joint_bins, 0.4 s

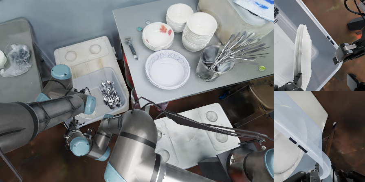R joints 141 -5 68 -192 -104 -9, 472 302 -272, 57 33 -75, -73 62 -29, 25. L joints 57 -40 102 -137 -83 -86, 543 251 -179, -15 25 -96, -77 57 27, 88. Camera 148 -4 756, 37 -13 -92, -32 -95 0

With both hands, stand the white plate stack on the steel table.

128 128 128 128 128 128 1 128 127 130 127 128 128 255
